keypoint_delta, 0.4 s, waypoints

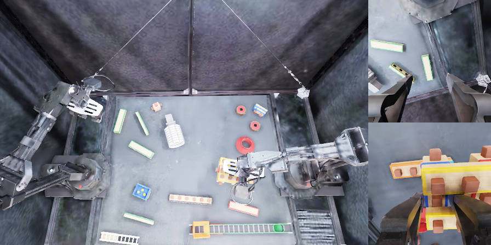R 205 951 181, -1 100 0, -98 -1 18, 31. L -385 820 377, 0 100 0, -94 0 34, 56. Camera 1056, -2 92 40, 100 2 0

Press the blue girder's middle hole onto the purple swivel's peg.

R505514497472499504532501492 L500500500496501502504501499
